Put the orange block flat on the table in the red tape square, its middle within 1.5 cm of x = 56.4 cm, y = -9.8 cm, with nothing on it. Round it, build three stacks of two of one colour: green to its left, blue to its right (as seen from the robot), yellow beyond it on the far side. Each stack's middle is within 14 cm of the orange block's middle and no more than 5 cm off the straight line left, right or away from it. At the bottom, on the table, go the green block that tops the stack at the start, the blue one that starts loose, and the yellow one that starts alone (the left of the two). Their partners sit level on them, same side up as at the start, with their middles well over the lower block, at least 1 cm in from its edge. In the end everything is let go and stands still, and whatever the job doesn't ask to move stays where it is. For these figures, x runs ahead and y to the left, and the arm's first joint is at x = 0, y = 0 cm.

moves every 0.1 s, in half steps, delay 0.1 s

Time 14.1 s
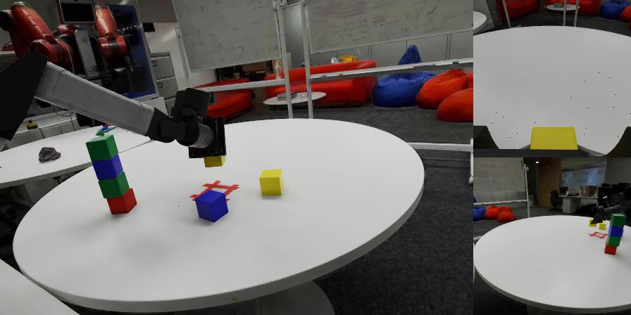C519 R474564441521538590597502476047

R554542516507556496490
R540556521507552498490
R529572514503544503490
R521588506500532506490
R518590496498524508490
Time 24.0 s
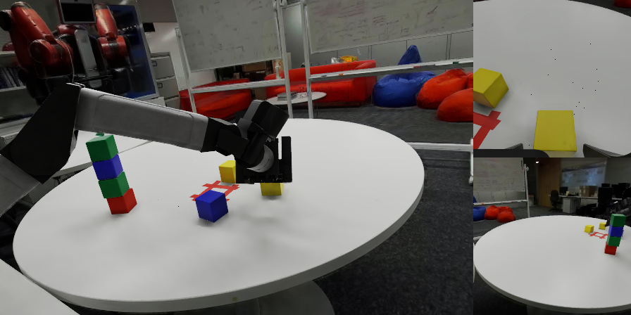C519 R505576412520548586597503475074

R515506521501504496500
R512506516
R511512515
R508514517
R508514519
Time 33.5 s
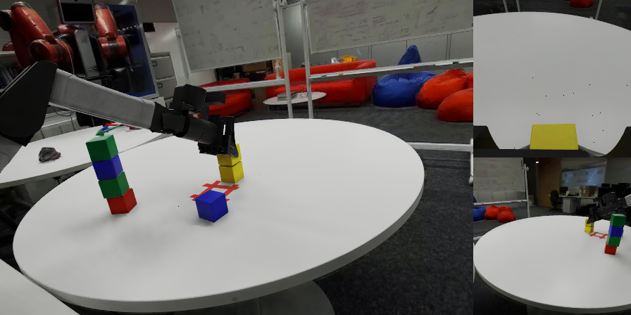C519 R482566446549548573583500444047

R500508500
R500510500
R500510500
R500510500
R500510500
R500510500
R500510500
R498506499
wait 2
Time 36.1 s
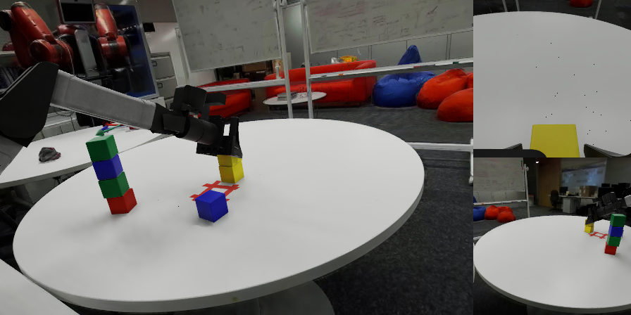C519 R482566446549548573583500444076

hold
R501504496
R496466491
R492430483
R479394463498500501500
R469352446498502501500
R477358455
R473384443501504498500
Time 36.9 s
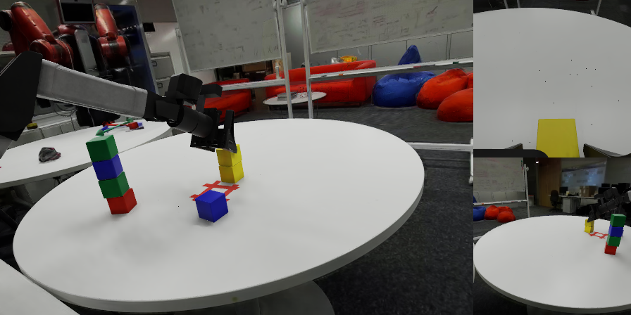C519 R479557443548551572583501444075

R467434429495504503500
R457476410487504511500
R468496423487504511500
R476490417488506507500
R476484411490506506500
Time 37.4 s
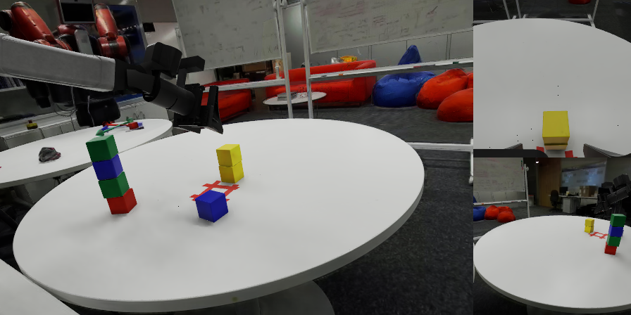C519 R473544433549552570582501442075

R467484396490506506500
R476480417493504502500
R480484420494502500500
R476496417493500502500
R467512405490500506500
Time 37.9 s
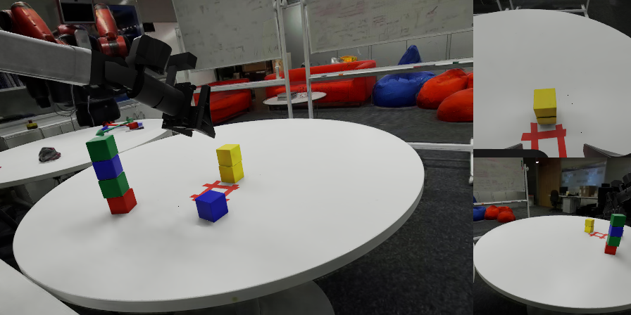C519 R469543419550556566579501439075

R475506423493500504500
R478510426493500502500
R476516427494498500500
R470530416493498502500
R482516433
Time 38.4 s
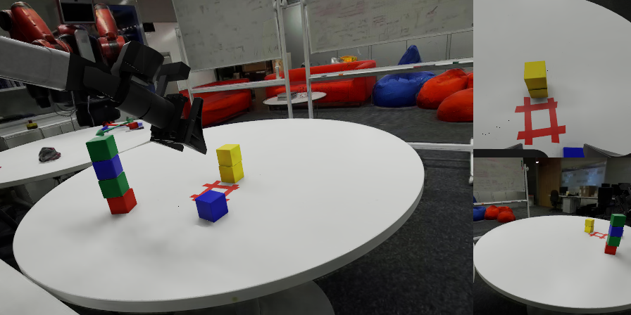C519 R464548405549562561578501437075

R490518442499500498500
R493524449499498498500
R488536443498498499500
R492528450
R498524467499498496500
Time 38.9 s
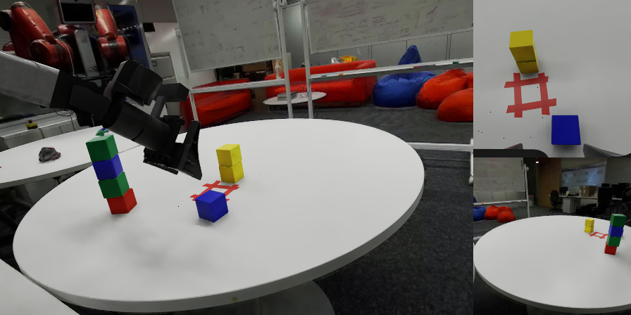C519 R461559392547568556576502435075

R505516481502496492500
R507514489502496492500
R507518487502498494500
R507522487
R506528485
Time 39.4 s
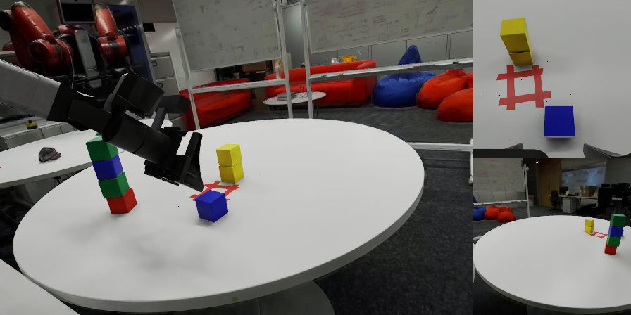C519 R463561391548567557576501435075

R504532485
R500534484
R500532485
R499528487
R499522489
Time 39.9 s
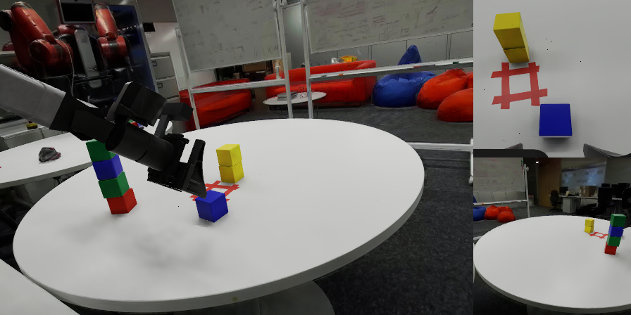C519 R464565389549567556575500434075

R499516489
R498514491
R496514491
R497514489
R495514488
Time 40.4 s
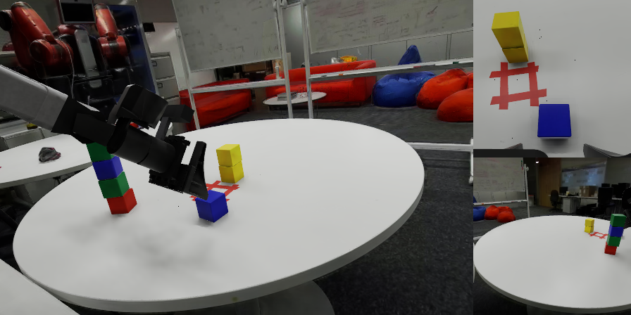C519 R464565390549566557575500434075

R495514488
R495514488
R495514488
R495514488
R495514488
R494512490
R497508495
hold
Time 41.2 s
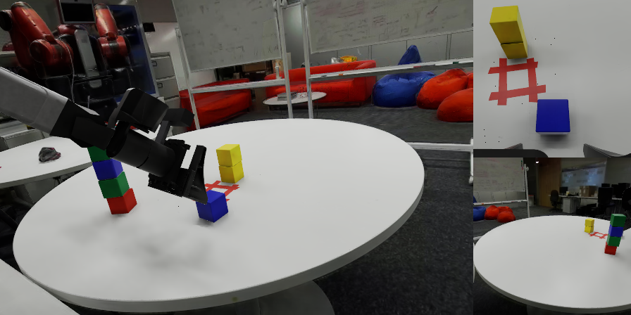C519 R463567388548567557576501435075

hold
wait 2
R509514515
R520528528
R526538536
R532528537
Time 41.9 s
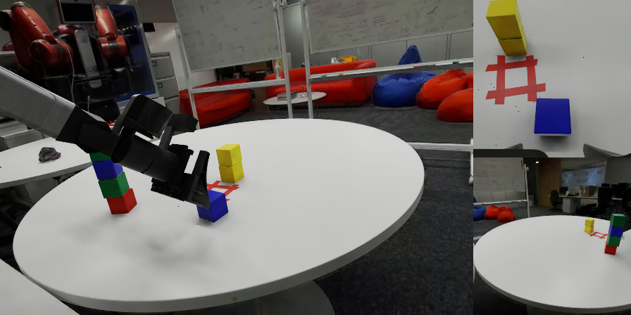C519 R464572389547568556576501435075

R535508540503502495500
R535494538504502491500
R535490534504504491500
R528492528504504493500
R523494525503504495500
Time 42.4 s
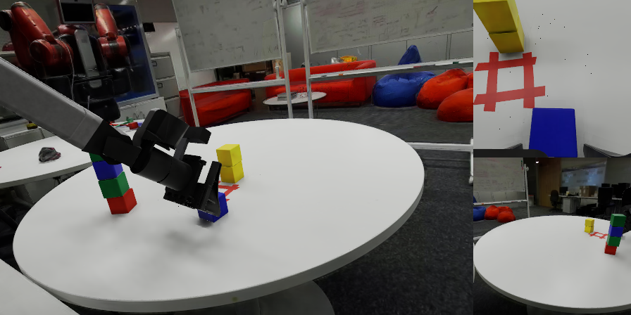C519 R468578393546569557577501437075

R521494524503504497500
R521494524503504497500
R521494524503504497500
R518492519503504497500
R514490516501504496500
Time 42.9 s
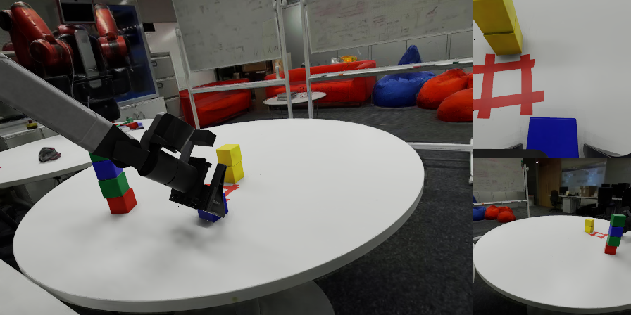C519 R470581395546569557577501437075

R513486514501504496500
R513484514503504497500
R511484513503504497500
R511486513
R511486513
R509486513
R509486513
R509486513
R509486513
R511486513
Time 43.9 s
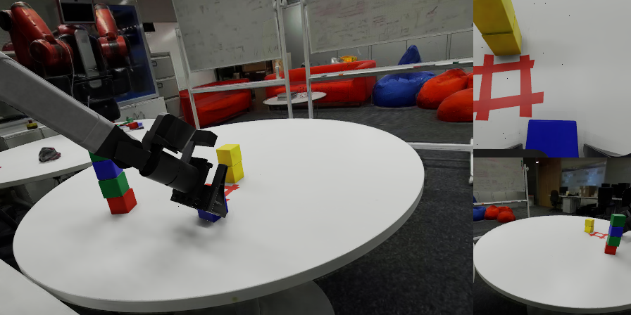C519 R470580396546568557577501436075

R510488511
R507492506
R504498501
hold
hold
R501498502500502500460
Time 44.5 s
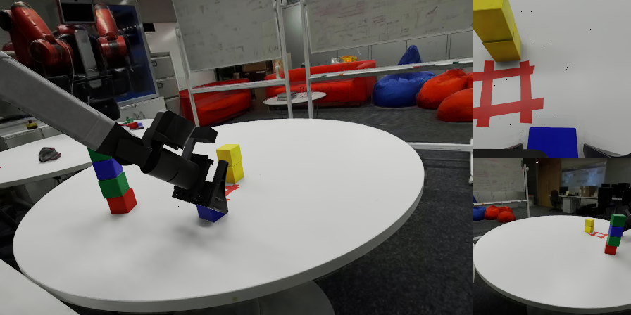C519 R471579397547567557576501436075

R501498502500502500460
R499498502500500500460
R500498500500500500460
R500498500500500500460
R500498500500500500460
